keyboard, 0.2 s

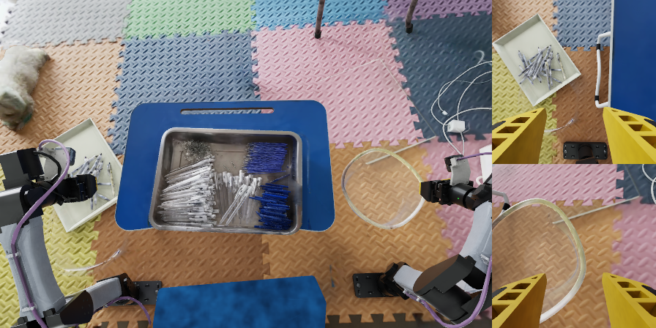R 498 933 281, -23 81 55, 97 17 15, 59. L -479 785 253, -2 89 46, 100 0 5, 59. Camera 871, -5 93 35, 100 5 0

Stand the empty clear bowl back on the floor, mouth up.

-
